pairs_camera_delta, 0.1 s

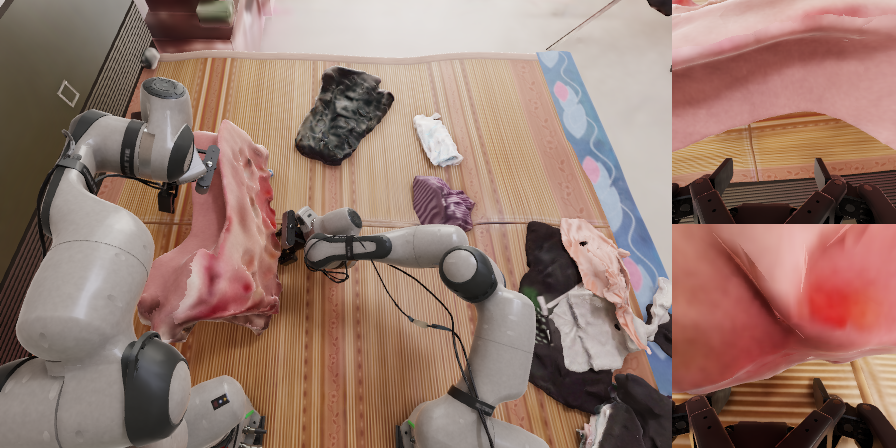R -218 84 1205, -79 29 55, -3 -90 43, 89. L -411 -68 881, -32 48 81, -5 85 -53, 89. Camera 1134, 2 -44 -90

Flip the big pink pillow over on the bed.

R: position x=+5 y=+1 z=-14 rotation rx=-0.7 ry=-3.6 rz=+1.9 grip=-1 | L: position x=+54 y=+3 z=+5 rotation rx=-3.1 ry=-2.4 rz=-0.1 grip=-1
